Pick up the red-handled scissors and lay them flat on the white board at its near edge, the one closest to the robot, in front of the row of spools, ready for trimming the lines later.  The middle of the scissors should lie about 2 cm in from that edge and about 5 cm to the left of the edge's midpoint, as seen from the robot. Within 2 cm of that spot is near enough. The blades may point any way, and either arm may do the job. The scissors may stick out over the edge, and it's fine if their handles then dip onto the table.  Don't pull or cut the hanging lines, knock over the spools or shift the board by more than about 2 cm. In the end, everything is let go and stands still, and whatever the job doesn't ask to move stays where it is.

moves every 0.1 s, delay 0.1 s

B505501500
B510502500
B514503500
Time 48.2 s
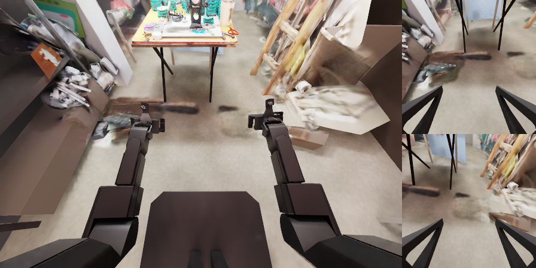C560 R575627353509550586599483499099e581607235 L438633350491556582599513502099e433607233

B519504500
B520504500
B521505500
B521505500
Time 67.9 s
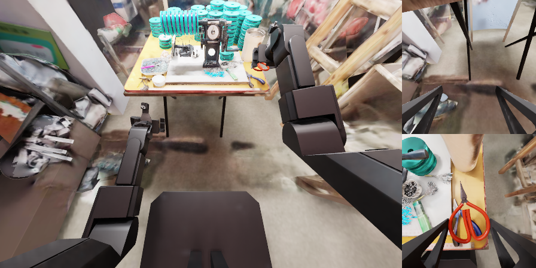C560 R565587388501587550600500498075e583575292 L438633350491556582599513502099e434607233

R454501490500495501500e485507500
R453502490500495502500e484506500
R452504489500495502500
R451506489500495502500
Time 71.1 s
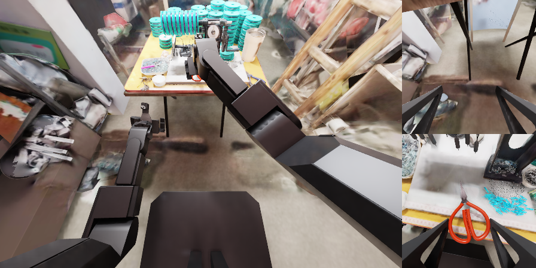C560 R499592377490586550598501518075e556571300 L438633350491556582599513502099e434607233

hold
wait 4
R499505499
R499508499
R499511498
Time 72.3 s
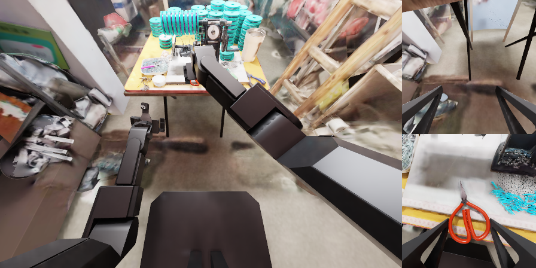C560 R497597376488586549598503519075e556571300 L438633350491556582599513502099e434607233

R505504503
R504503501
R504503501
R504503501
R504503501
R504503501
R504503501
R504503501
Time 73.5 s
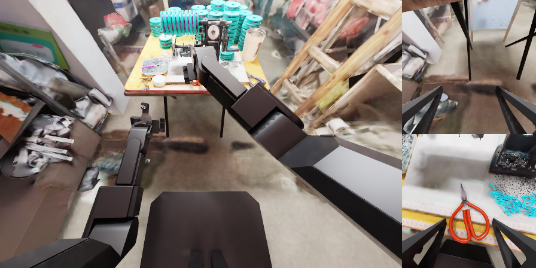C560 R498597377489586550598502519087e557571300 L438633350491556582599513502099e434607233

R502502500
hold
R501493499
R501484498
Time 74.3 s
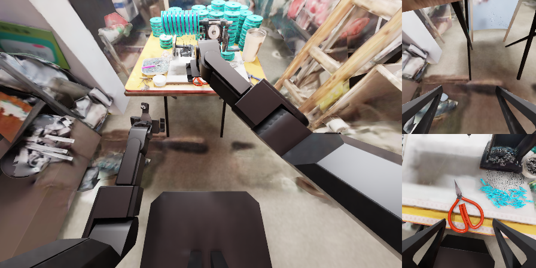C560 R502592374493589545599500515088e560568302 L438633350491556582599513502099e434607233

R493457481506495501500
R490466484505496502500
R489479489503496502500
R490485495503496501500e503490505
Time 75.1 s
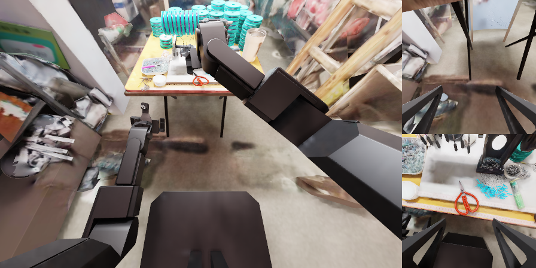C560 R503580368493587548599500516088e566561306 L438633350491556582599513502099e434607233

R492492498
R493495498
R496497499
R497499499
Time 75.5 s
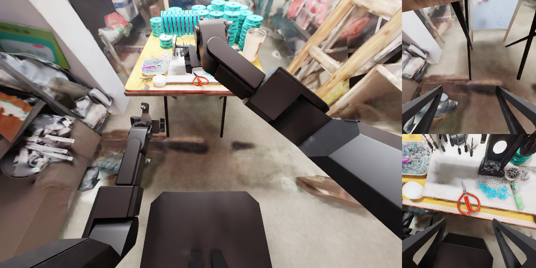C560 R502578368491587549599501517088e566561306 L438633350491556582599513502099e434607233

R497499499
R498499499
R498500499
R498500500
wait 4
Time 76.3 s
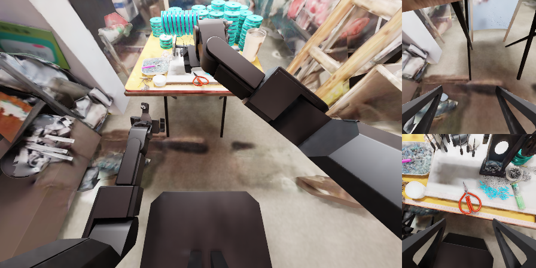C560 R501578367490587549598501518088e566561306 L438633350491556582599513502099e434607233

hold
hold
hold
hold
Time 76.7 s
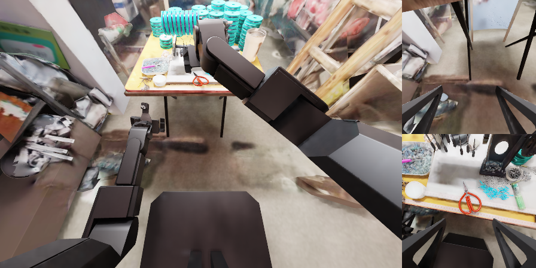C560 R501578367490587549598501518088e566561306 L438633350491556582599513502099e434607233

hold
hold
hold
hold
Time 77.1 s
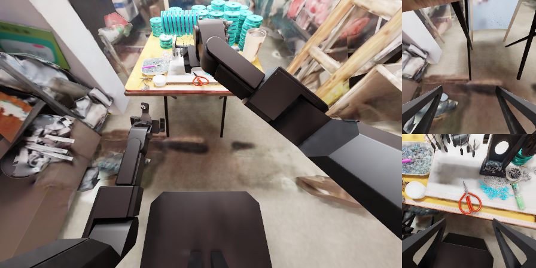C560 R501578367490587549598501518088e566561306 L438633350491556582599513502099e434607233

hold
hold
hold
hold
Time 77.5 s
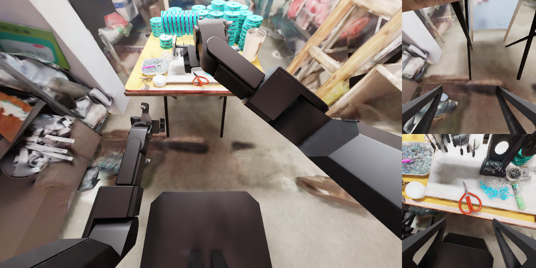C560 R501578367490587549598501518088e566561306 L438633350491556582599513502099e434607233

done
